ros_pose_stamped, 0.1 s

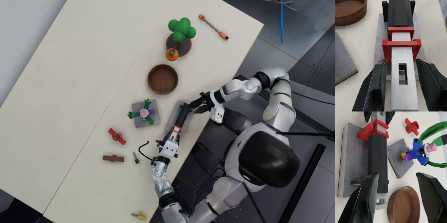R 233 -25 133, 42 73 -54, 73 8 68, 43. L 237 101 65, 14 -86 -49, -99 -16 1, 29. Camera 293 65 1083, 2 -3 -100, -83 -56 0
right_pose: {position: {x: 0.2333, y: -0.0245, z: 0.1331}, orientation: {x: -0.478, y: -0.735, z: -0.479, w: 0.025}}
right_gripper: {position: 0.0427}
left_pose: {position: {x: 0.2369, y: 0.1009, z: 0.0654}, orientation: {x: 0.658, y: -0.558, z: 0.383, w: 0.330}}
left_gripper: {position: 0.0292}

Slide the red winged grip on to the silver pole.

right_gripper: {position: 0.0440}
left_pose: {position: {x: 0.2333, y: 0.1257, z: 0.0800}, orientation: {x: 0.658, y: -0.558, z: 0.385, w: 0.329}}
left_gripper: {position: 0.0286}
